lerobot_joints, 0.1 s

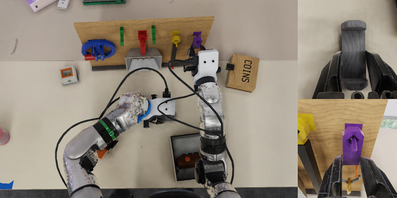R joints -46 -1 -7 -4 -6 52 4, 458 -100 172, 97 12 -21, 12 -99 -1, 22. L joints -62 30 -58 15 -15 36 -53, 304 -10 17, 1 -53 -85, -100 2 -2, 28. Camera 72 33 959, 29 0 -96, 0 -100 0
{"right_j1.pos": -46.4, "right_j2.pos": -0.8, "right_j3.pos": -7.3, "right_j4.pos": -4.1, "right_j5.pos": -5.5, "right_j6.pos": 51.7, "right_j7.pos": 4.3, "right_grip.pos": 27, "left_j1.pos": -62.1, "left_j2.pos": 30.0, "left_j3.pos": -58.0, "left_j4.pos": 14.6, "left_j5.pos": -14.9, "left_j6.pos": 36.2, "left_j7.pos": -53.0, "left_grip.pos": 35}

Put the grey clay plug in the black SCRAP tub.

{"right_j1.pos": -45.9, "right_j2.pos": -0.7, "right_j3.pos": -7.3, "right_j4.pos": -3.7, "right_j5.pos": -5.5, "right_j6.pos": 50.8, "right_j7.pos": 4.3, "right_grip.pos": 47, "left_j1.pos": -61.8, "left_j2.pos": 29.9, "left_j3.pos": -58.2, "left_j4.pos": 14.5, "left_j5.pos": -15.0, "left_j6.pos": 36.6, "left_j7.pos": -53.0, "left_grip.pos": 0}
